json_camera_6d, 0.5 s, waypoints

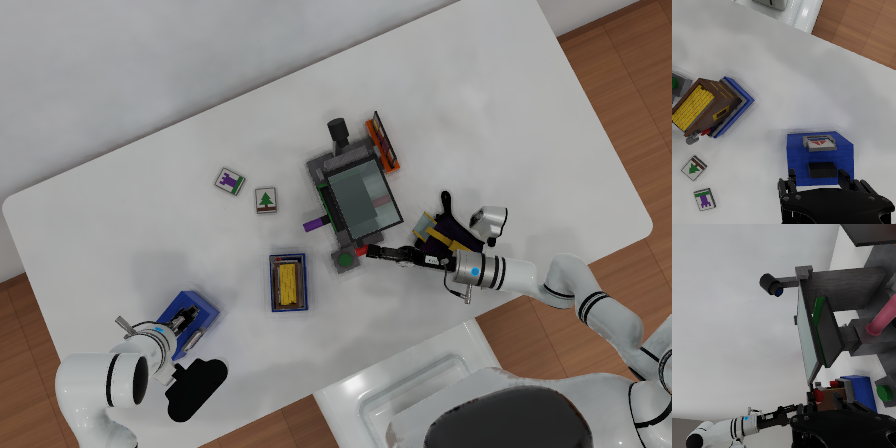R 67 49 956, -99 -17 3, 0 15 99, 28. L -265 173 923, -6 1 100, -68 74 -5, 57. Camera 1087, 1 -12 -99
{"right": {"position": [0.067, 0.049, 0.956], "rotation": [0.170, -0.975, 0.147, 0.001, 0.149, 0.989], "gripper": 0.028}, "left": {"position": [-0.265, 0.173, 0.923], "rotation": [0.734, 0.678, 0.040, -0.676, 0.735, -0.049], "gripper": 0.057}}

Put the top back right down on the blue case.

{"right": {"position": [0.109, 0.053, 0.945], "rotation": [0.176, -0.973, 0.147, 0.002, 0.150, 0.989], "gripper": 0.045}, "left": {"position": [-0.283, 0.178, 0.933], "rotation": [0.778, 0.628, -0.032, -0.628, 0.772, -0.096], "gripper": 0.058}}
